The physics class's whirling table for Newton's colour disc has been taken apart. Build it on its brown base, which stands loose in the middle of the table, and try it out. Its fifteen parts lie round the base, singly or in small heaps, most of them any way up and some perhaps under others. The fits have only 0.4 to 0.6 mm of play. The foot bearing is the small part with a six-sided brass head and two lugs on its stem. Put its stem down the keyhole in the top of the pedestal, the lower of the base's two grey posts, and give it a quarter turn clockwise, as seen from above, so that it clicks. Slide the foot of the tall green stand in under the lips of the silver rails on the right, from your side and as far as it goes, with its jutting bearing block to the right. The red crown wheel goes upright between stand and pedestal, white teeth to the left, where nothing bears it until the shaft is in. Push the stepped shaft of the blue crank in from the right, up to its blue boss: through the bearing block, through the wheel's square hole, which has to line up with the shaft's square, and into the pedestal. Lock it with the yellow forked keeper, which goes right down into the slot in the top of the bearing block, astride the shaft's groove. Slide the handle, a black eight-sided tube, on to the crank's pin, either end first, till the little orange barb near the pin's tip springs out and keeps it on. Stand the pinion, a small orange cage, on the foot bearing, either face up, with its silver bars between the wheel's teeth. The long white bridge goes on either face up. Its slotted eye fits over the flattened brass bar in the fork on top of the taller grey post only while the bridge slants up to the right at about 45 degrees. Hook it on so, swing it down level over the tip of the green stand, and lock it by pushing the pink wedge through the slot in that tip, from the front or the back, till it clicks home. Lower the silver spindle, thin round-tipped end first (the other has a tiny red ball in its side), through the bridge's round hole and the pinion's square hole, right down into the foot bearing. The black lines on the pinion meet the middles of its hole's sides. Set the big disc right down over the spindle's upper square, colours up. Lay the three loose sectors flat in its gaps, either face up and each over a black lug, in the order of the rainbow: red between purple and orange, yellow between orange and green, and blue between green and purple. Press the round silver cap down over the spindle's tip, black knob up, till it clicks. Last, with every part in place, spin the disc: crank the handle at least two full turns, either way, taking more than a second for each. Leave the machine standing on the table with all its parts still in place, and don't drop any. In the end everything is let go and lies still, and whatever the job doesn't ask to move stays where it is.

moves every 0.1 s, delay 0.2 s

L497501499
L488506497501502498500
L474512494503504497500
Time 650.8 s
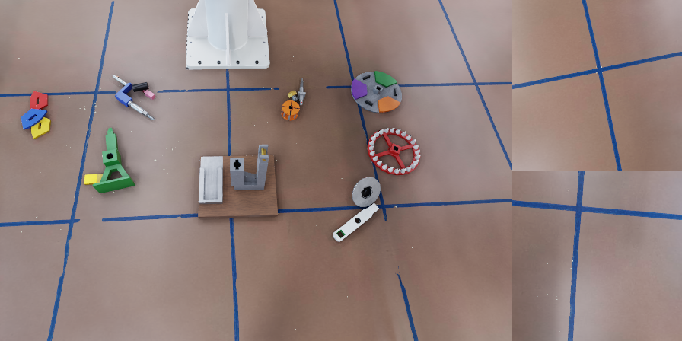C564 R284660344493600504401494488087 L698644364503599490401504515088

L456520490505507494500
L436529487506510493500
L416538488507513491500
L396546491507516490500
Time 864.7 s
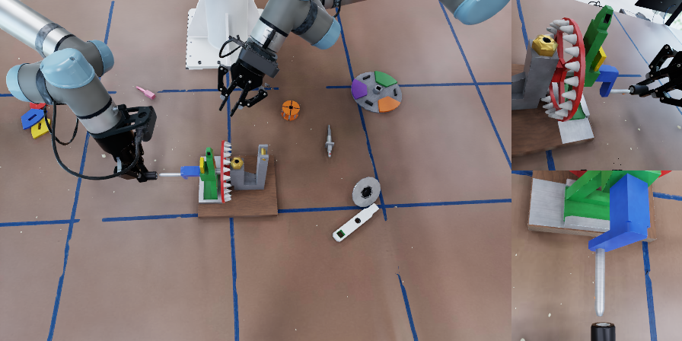C564 R440689334524593474502472404021 L488672372451570448413461529027

R504501501
R503500501
R502501501
R502501502
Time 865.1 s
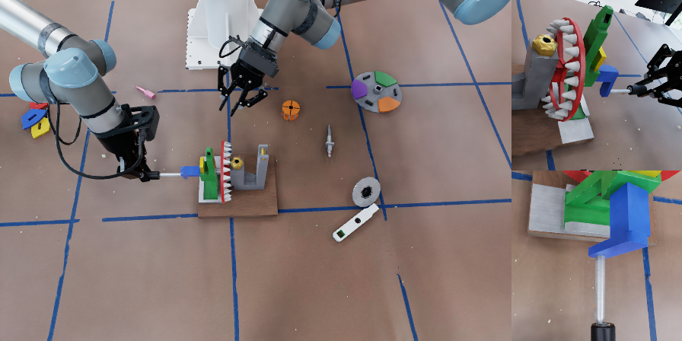C564 R441689334524593474502472404021 L488672372451570448413461529027

R502501502
R502501503
R502501502
R502500502
R502499501
R502499500
R502499500
R502500500
R502500500
hold
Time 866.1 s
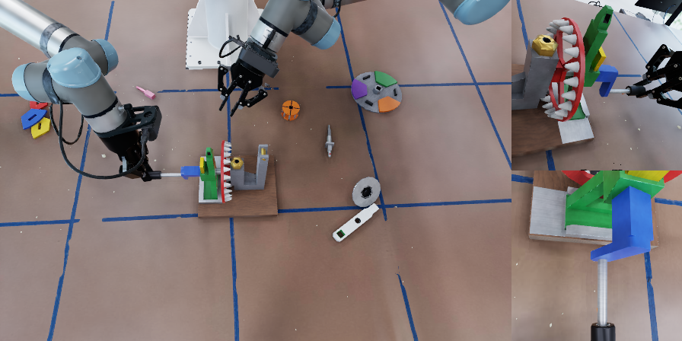C564 R442689335524594474502473404021 L488672372451570448413461529027

R502500500
hold
R502501500
R503501500
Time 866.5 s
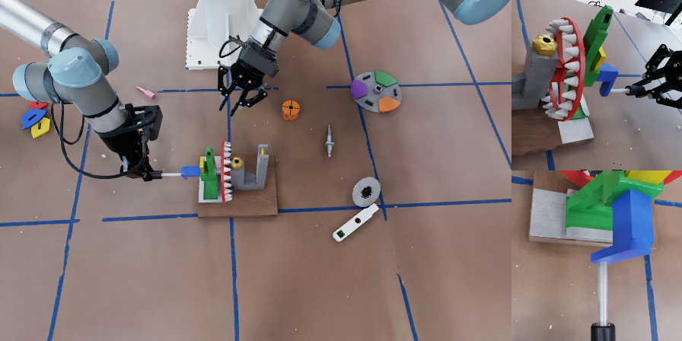C564 R443689335524594474502472404021 L488672372451570448413461529027

R503501500
R503501500
R506501500
R508501500
R511500500
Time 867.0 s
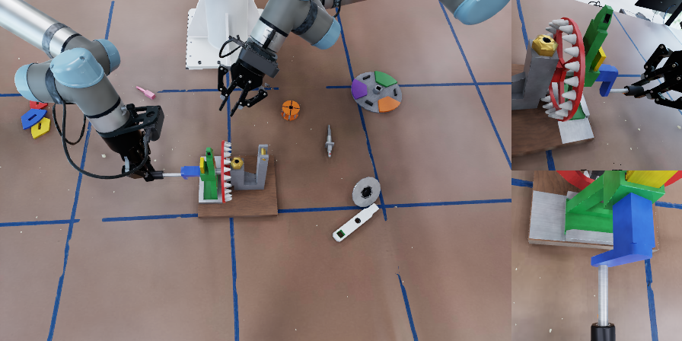C564 R444689335524594474502472404021 L488672372451570448413461529027

R512500500
R513500500
R514500500
R514500500
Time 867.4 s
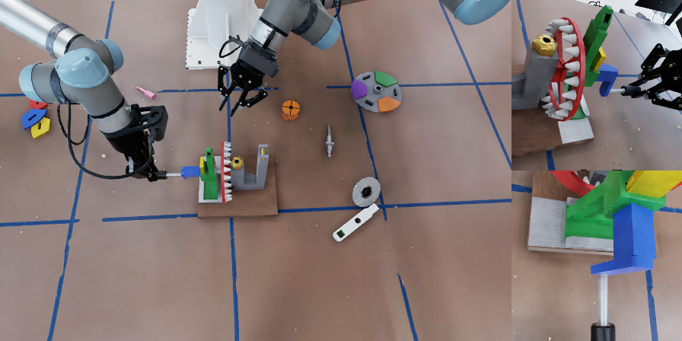C564 R447689335524594474502472404021 L488672372451570448413461529027

R513500501
R510500501
R510500501
R509500500
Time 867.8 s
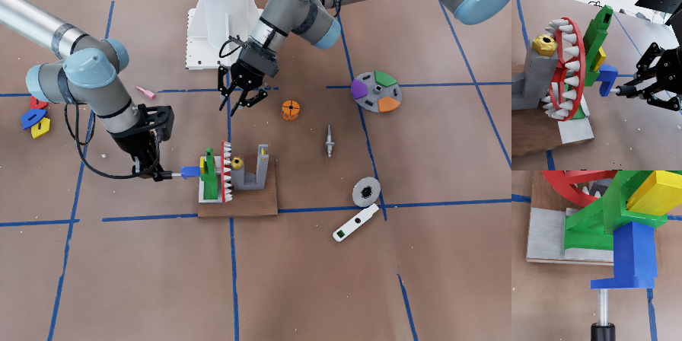C564 R450689335524594474502472404021 L488672372451570448413461529027

R509500500
R507500500
R506500500
R506500500
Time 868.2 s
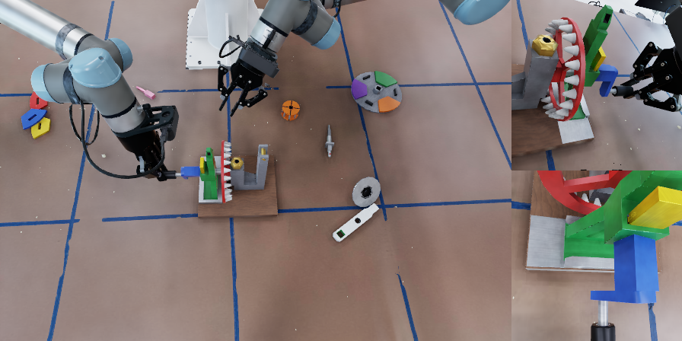C564 R452689335524594474502473404021 L488672372451570448413461529027

R506500500
R506500500
R505500500
R505501500
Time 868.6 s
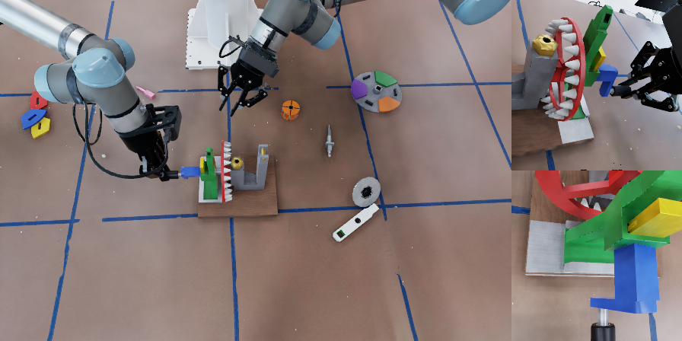C564 R453689335524594474502473404021 L488672372451570448413461529027

R504501500
R504500501
R504500501
R504500501
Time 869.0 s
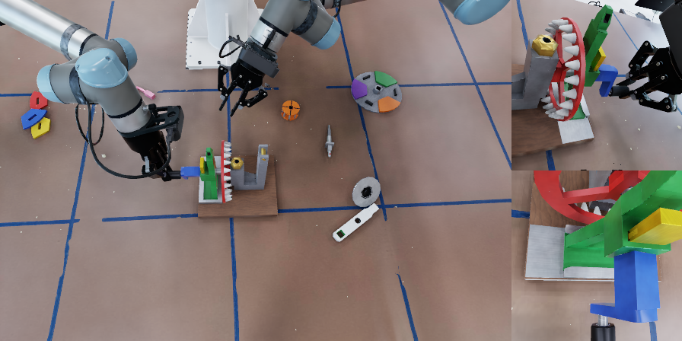C564 R454689335524594474502472404021 L488672372451570448413461529027

R504500500
R504500500
R504500500
R504500500
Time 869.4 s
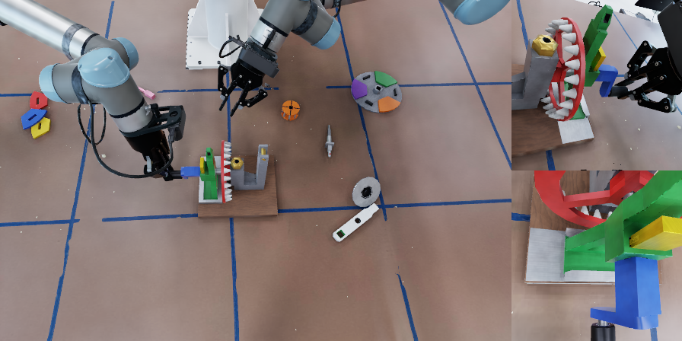C564 R455689335524594474502472404021 L488672372451570448413461529027

R503500500
R503500500
R503500501
R502500501
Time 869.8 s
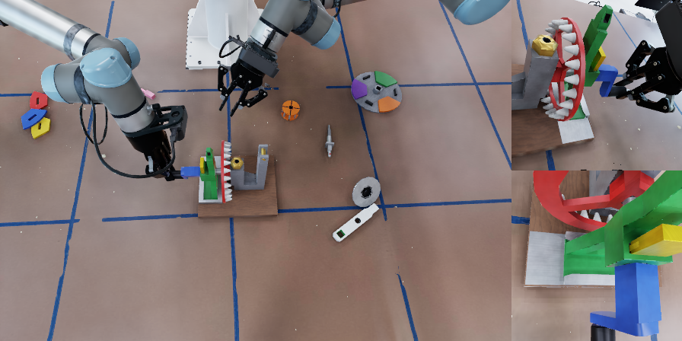C564 R456689335524594474502472404021 L488672372451570448413461529027

hold
R501500500
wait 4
R501500499
R500500498
R500501497
R500501497
R500501496
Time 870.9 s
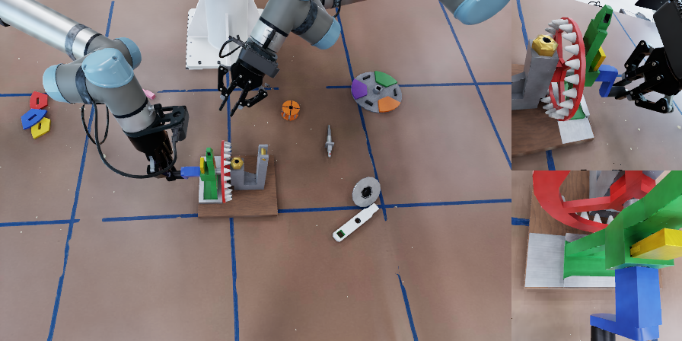C564 R457689335523594474502473404021 L488672372451570448413461529027

R500500497
R500500497
R500500496
R500500496
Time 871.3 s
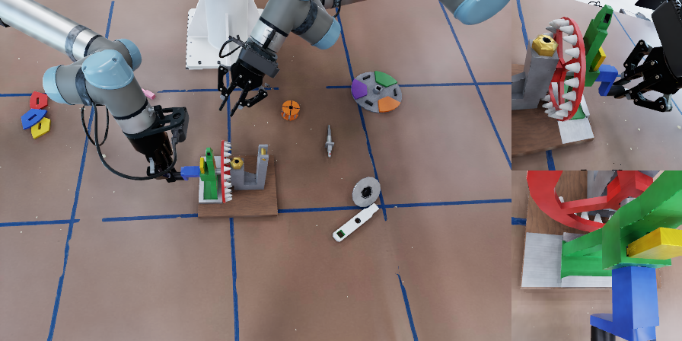C564 R457689334524594474502473404021 L488672372451570448413461529027

R500500495
R500500495
R500500496
R500500497
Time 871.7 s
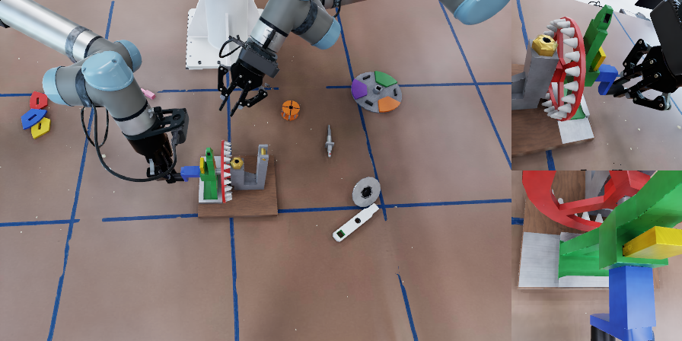C564 R457689334524594474502473404021 L488672372451570448413461529027

hold
hold
hold
hold
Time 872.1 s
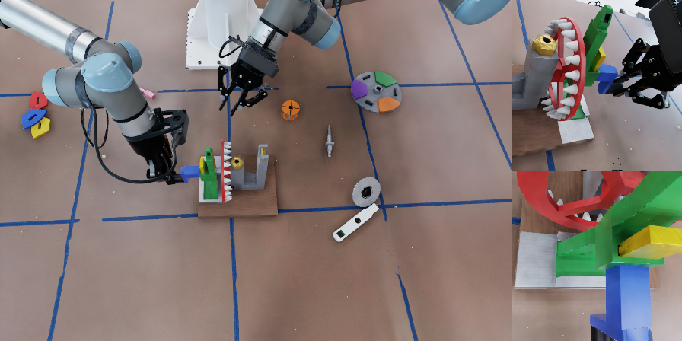C564 R457689333524594474502473404021 L488672372451570448413461529027

R500500500500500500514
R500500500500500500510
R500500500500500500510
R500500500500500500510
R500500500500500500509
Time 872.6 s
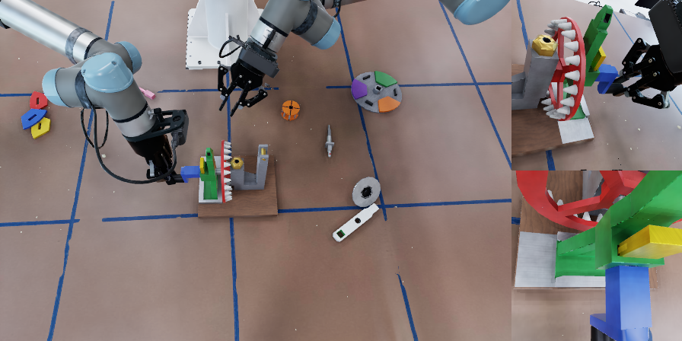C564 R457689333524594474502473404022 L488672372451570448413461529027

hold
hold
hold
hold
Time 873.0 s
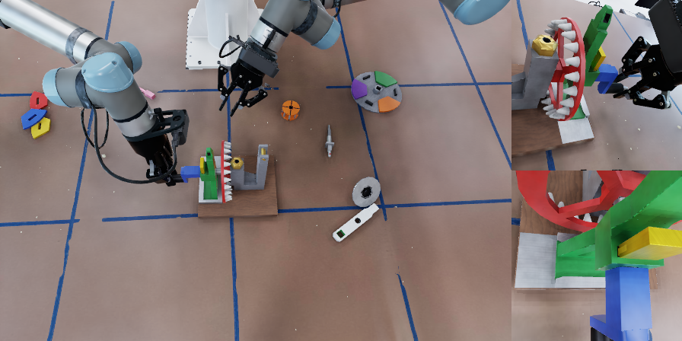C564 R457689333523594474502473404031 L488672372451570448413461529027

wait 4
R497485502
R496471504
R496451504500500500540
R497435502500500500540
R498446501500500500540
R499460500500500500540
R499476500500500500540
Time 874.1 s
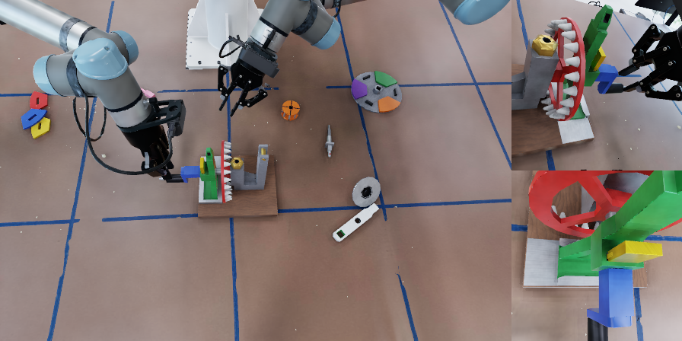C564 R456678334523594474502473404041 L488672372451570448413461529027

R499487500500500500530
R500493499499500500515
R500496499499500500515
R500497499499500500509
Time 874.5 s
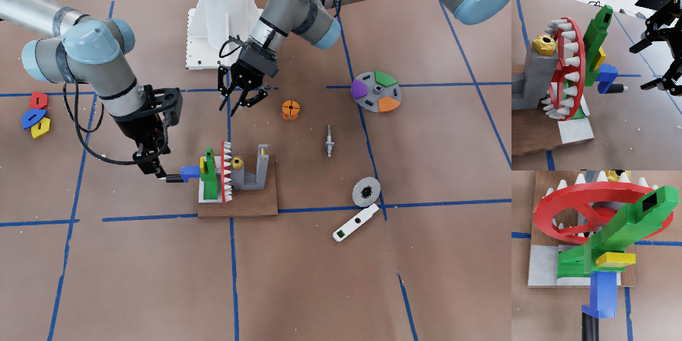C564 R456673334523594474502473404077 L488672372451570448413461529027

hold
hold
hold
hold
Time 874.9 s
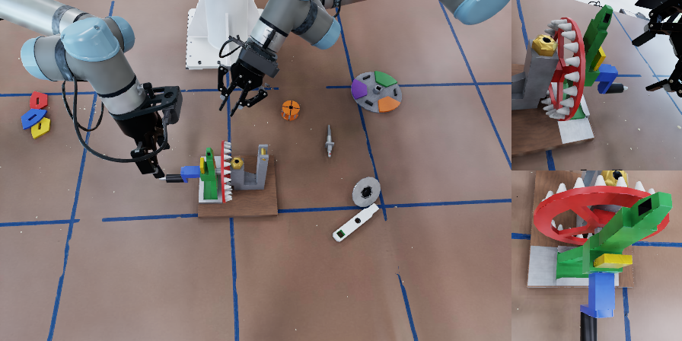C564 R456672334523594473502472404086 L488672372451570448413461529027

hold
L502502501501500499500
L509506503505499496500
L519513506510498493500
L532518510516495489500
L547523515522492485500
L562524521528489482500
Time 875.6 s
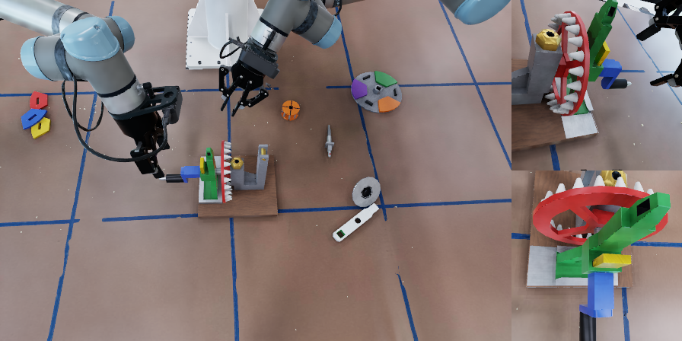C564 R456672334523594473502472404086 L490674373454575452411463526027

L575523528532485479500
L584518534534481478500
L589511539534478478500
L588504541532476478500
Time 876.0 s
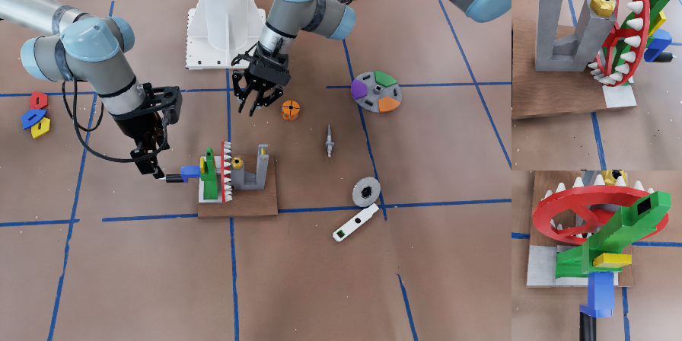C564 R456672334523594473502472404086 L505680379471590468404473510027

L582497541529476480500
L570493537524478483500
L553492529518483487500
L534493519512489492500
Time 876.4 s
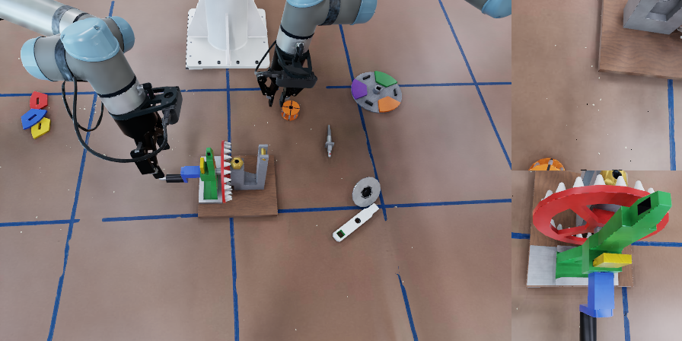C564 R456672334523594473502472404086 L527681390494599492402492484027

L520495511507493495500
L510497505504496498500
L505498502
L503499500
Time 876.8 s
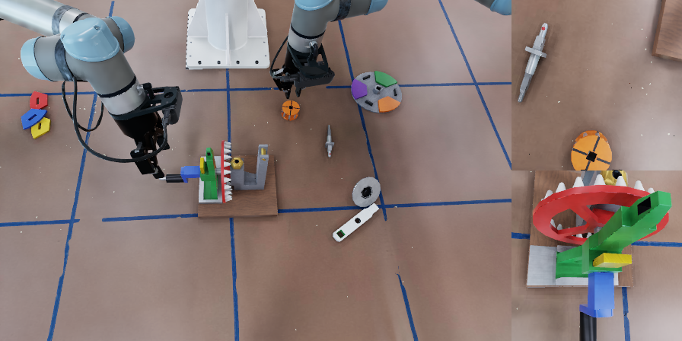C564 R456672334523594473502472404086 L533680393499600499403499477027

L502499500
hold
hold
hold
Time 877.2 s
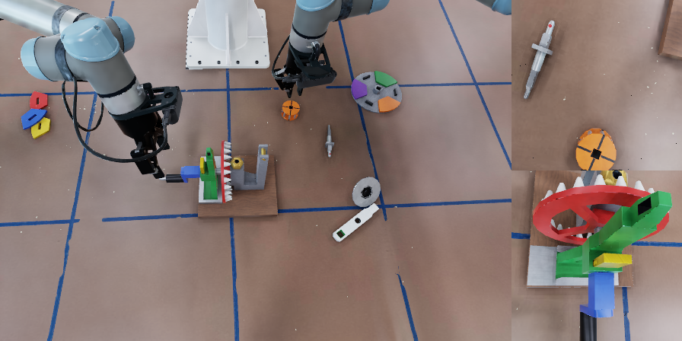C564 R456672334523594473502472404086 L534680394499600500403499475027

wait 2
L499506499499501500536
L499512499499501500536
L499518499499501500536
L499523500500501499536
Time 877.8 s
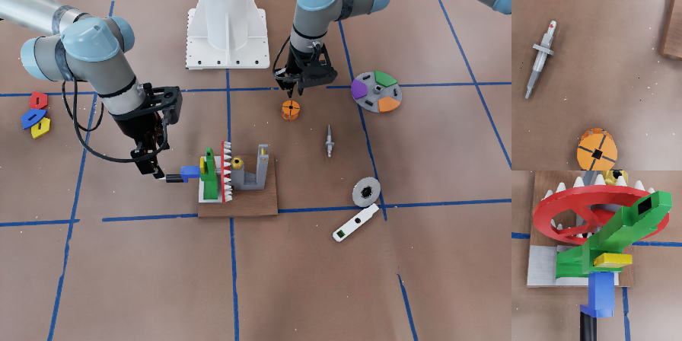C564 R456672334523594473502472404086 L534680393499600500403499475027

L499520501500501499522
L499521501500500499508
L499520501
L498520500
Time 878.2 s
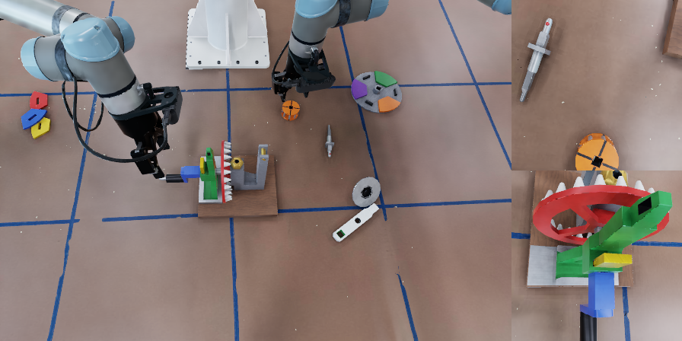C564 R456672334523594473502472404086 L534685393500600499403500476063

L498520500
L499519500
L499517501
L499515501
